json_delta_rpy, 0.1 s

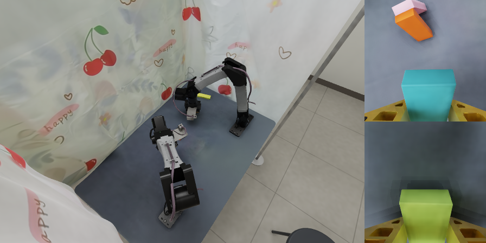R 295 -192 16, 6 -20 -98, 84 54 -6, 30. L 213 114 111, 20 -46 -86, -90 27 -35, 29. Camera -150 456 919, 39 -47 -79, -77 -64 0

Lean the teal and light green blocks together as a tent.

{"right": {"position": {"x": -8.5, "y": 9.2, "z": 12.6}, "rotation": {"roll": 5.0, "pitch": -0.8, "yaw": -2.7}, "grip": 0.25}, "left": {"position": {"x": -4.4, "y": -6.5, "z": -5.2}, "rotation": {"roll": -3.6, "pitch": 1.7, "yaw": 1.2}, "grip": 0.24}}
